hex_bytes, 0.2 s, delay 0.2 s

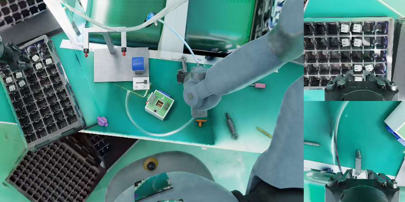R 120 1069 308, -4 89 46, -100 0 -9, 30. L -418 1052 325, 19 98 9, -40 0 92, 25. Camera 1129, 0 98 18, 100 0 0

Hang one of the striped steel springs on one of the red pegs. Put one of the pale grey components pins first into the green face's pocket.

7F280A89477081D823B337ED81389F7F97F47FDC4E
